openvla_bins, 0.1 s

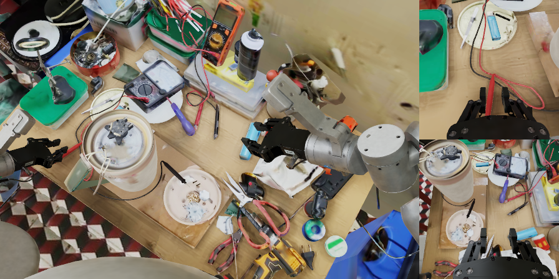R 87 -9 704, -61 -15 78, 60 -73 34, 34. L -385 19 949, 51 -24 83, 74 61 -28, 23. Camera 937, 0 -42 -91

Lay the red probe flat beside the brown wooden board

128 128 128 128 128 128 124 128 129 129 128 128 128 90
